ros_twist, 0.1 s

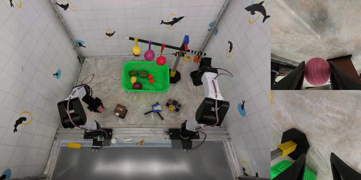R 347 -393 167, 41 -11 -91, -89 -29 -36, 37. L 165 291 54, -18 -42 -89, 80 -59 11, 35. Camera -177 1 945, 50 4 -87, 1 -100 -4

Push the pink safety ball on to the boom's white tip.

right_twist: {linear: {x: 0.000, y: 0.000, z: 0.000}, angular: {x: 0.00, y: 0.00, z: 0.00}}
right_gripper: {position: 0.036}
left_twist: {linear: {x: 0.139, y: 0.006, z: 0.012}, angular: {x: -0.04, y: -0.64, z: -0.38}}
left_gripper: {position: 0.029}
